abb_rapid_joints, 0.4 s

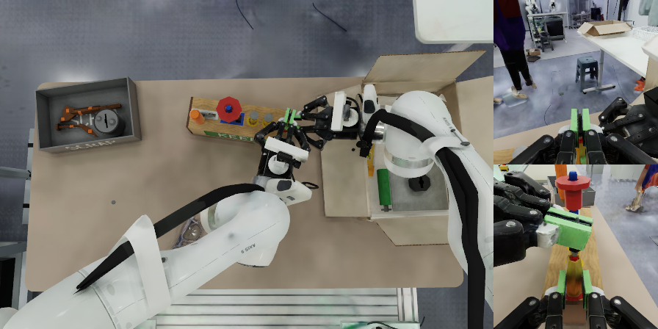R joints -3 27 13 -105 80 117 -125, 643 -100 112, 9 95 -30, 99 -10 -1, 22. L joints -12 27 -35 -104 134 135 -128, 645 -89 179, 95 -24 -18, -25 -97 -1, 7. Camera 445 -2 904, 11 1 -99, 1 -100 -1
T_ROB_R: MoveAbsJ [-2.7,27.1,12.9,-105.0,79.8,117.1,-125.4], vmax, fine, tool0;
T_ROB_R: g_MoveTo 21.6;
T_ROB_L: MoveAbsJ [-12.1,27.1,-34.9,-104.2,133.6,135.3,-128.5], vmax, fine, tool0;
T_ROB_L: g_MoveTo 7.0;

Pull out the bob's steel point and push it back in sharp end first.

T_ROB_R: MoveAbsJ [-2.6,27.1,12.9,-105.1,79.8,117.1,-125.5], vmax, fine, tool0;
T_ROB_R: g_MoveTo 0.2;
T_ROB_L: MoveAbsJ [-13.6,24.6,-33.0,-103.6,130.7,137.3,-104.3], vmax, fine, tool0;
T_ROB_L: g_MoveTo 0.2;
